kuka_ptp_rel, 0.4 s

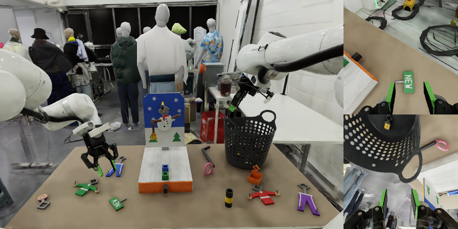R joints 15 -7 -7 -111 15 128 126, 618 -289 312, 39 24 -89, -78 60 -18, 45. L joints -16 2 10 -122 -30 88 144, 381 249 137, -54 -47 -70, -66 75 1, 48. Camera -309 -14 611, 94 1 -34, 1 -100 -2

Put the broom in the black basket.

R: PTP_REL {A1 0.75, A2 -15.36, A3 10.51, A4 -17.94, A5 -18.78, A6 14.26, A7 -0.18}
R: GRIP(45.2)
L: GRIP(47.3)
